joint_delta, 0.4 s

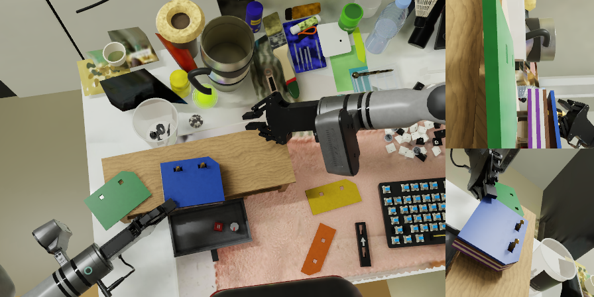R joints 37 78 -127 -77 121 44 -118, 395 -53 175, 23 79 -57, 79 19 58, 15. L joints 145 94 45 55 94 -98 -263, 271 111 135, 51 -86 -4, -1 -5 100, 11. Camera 126 36 989, 27 -4 -96, -14 -99 0

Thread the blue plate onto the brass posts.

R500500500500500500500501 L522489511491513480500499
